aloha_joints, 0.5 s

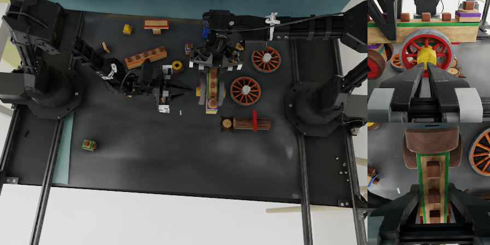R joints -8 6 10 -2 73 82, 55 -88 149, 2 0 -100, 2 -100 0, 31. L joints -1 25 46 0 -71 1, 1 -18 116, 1 -100 0, -100 -1 0, 2. Camera -307 -14 811, 27 1 -96, 7 -100 1
[-0.009, 0.431, 0.811, -0.009, -1.246, 0.012, 0.04, -0.136, 0.109, 0.180, -0.028, 1.273, 1.428, 0.48]

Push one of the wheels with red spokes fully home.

[-0.017, 0.472, 0.732, -0.026, -1.218, 0.018, 0.01, -0.136, 0.110, 0.176, -0.029, 1.275, 1.427, 0.00]
